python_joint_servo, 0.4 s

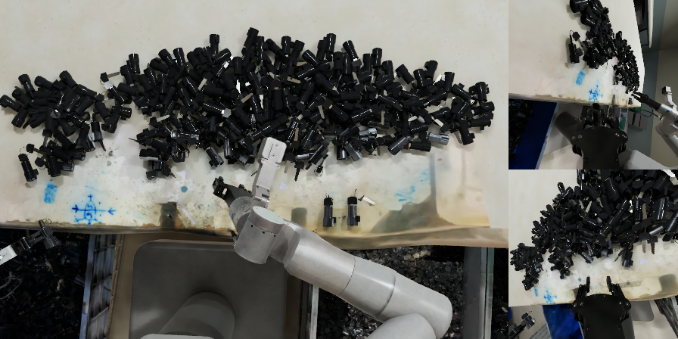R joints 40 44 -61 -124 132 2 -77, 365 -92 79, 38 23 -90, -30 -88 -36, 41. L joints -29 112 82 -120 -130 16 -24, 259 301 73, 47 -61 -63, 23 -61 76, 18. Camera 299 -151 1292, 8 1 -100, 2 -100 -1
right.servo_j([0.694, 0.775, -1.058, -2.170, 2.295, 0.027, -1.351])
right.gripper.move(0.041)
left.servo_j([-0.498, 1.948, 1.437, -2.101, -2.266, 0.286, -0.415])
left.gripper.move(0.018)

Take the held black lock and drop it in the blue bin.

right.servo_j([0.845, 0.787, -1.207, -2.152, 2.340, -0.058, -1.390])
right.gripper.move(0.042)
left.servo_j([-0.455, 2.059, 1.579, -2.104, -2.228, 0.163, -0.504])
left.gripper.move(0.000)
